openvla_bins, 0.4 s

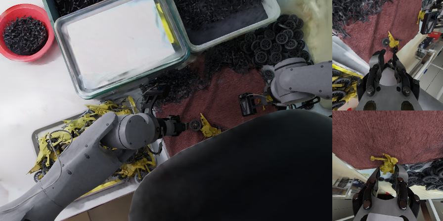R 350 -40 937, 17 13 98, -19 -97 16, 38. L 49 45 850, 60 -2 80, 80 -5 -60, 17. Camera 944, 0 -15 -99

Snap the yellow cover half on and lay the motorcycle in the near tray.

122 125 98 129 108 130 68 128 128 128 128 128 128 38
